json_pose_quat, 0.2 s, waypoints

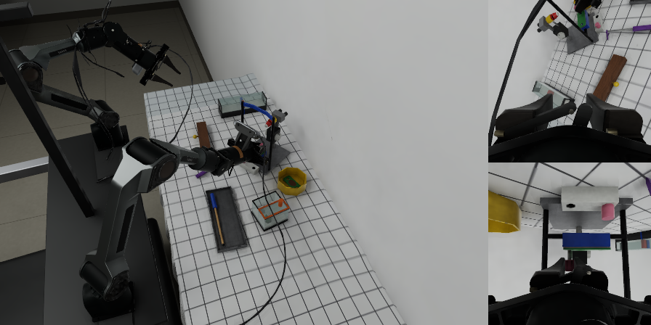R 470 41 98, 76 50 -41, -55 84 0, 13. L 245 288 246, 72 -21 -67, -69 -37 -62, 40. Camera 199 -694 836, 20 67 -72, 96 -28 0
{"right": {"position": [0.470, 0.041, 0.098], "rotation": [0.522, -0.241, 0.804, 0.155], "gripper": 0.013}, "left": {"position": [0.245, 0.288, 0.246], "rotation": [0.142, -0.735, 0.541, -0.384], "gripper": 0.040}}

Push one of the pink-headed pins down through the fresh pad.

{"right": {"position": [0.469, 0.042, 0.094], "rotation": [0.520, -0.241, 0.805, 0.154], "gripper": 0.000}, "left": {"position": [0.245, 0.288, 0.245], "gripper": 0.041}}
